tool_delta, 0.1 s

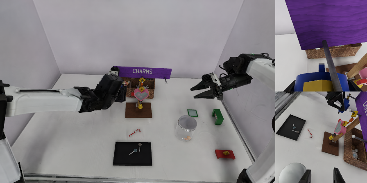R 251 434 479, -87 50 4, -16 -35 92, 30. L -90 482 557, 12 44 89, 99 2 -14, 68. Camera 691, 1 67 75, 100 -2 0

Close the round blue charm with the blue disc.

R500500500500500500499 L495495493502498500487
